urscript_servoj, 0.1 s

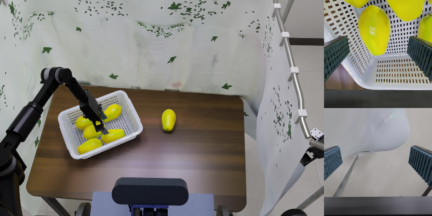R joints 50 -7 -114 99 121 -20, 299 -502 435, 30 -2 -95, 60 -78 20, 84. L joints 7 68 -38 74 -83 62, 550 244 118, -8 -30 -95, 97 22 -15, 77. Camera -182 -27 1434, 53 1 -85, 2 -100 0
servoj([0.8655, -0.1196, -1.9861, 1.7309, 2.1124, -0.3510]) # right
rq_move(0) # right
servoj([0.1161, 1.1897, -0.6581, 1.2830, -1.4560, 1.0856]) # left
rq_move(21) # left

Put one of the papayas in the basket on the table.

servoj([0.1210, 1.2037, -0.6182, 1.2790, -1.4706, 1.1117]) # left
rq_move(14) # left
